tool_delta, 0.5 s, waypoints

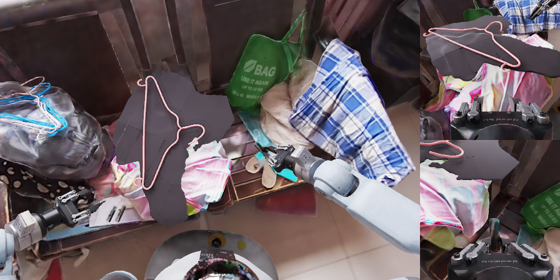R 180 1039 291, -46 76 47, 65 -8 76, 18. L -337 979 131, 60 62 50, 61 5 -79, 46. Camera 1319, 0 95 30, 100 0 0

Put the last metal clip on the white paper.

R603441484519508470487 L592498548478493533501
